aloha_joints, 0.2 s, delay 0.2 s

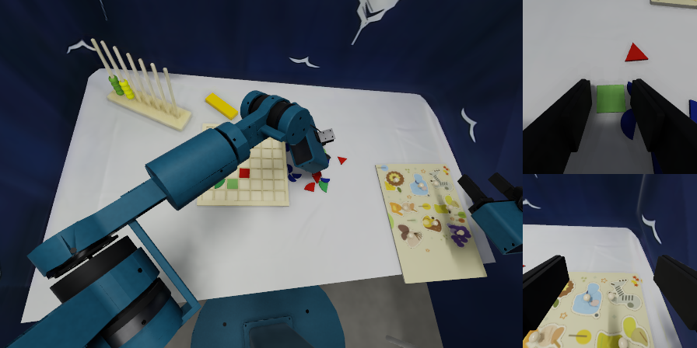R joints 69 -90 76 116 -31 -30 -152, 378 -429 129, 93 -2 -37, -2 -100 -1, 72. L joints -125 -112 146 -46 -44 48 41, 524 -133 21, 7 -67 -74, -99 -10 0, 33. Camera 255 131 583, 35 -16 -92, -12 -99 12
[-2.175, -1.949, 2.545, -0.803, -0.769, 0.829, 0.719, 0.46, 1.196, -1.569, 1.333, 2.030, -0.535, -0.524, -2.650, 1.00]

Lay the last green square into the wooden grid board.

[-2.187, -1.943, 2.575, -0.790, -0.801, 0.810, 0.719, 0.45, 1.196, -1.569, 1.333, 2.030, -0.535, -0.524, -2.650, 1.00]
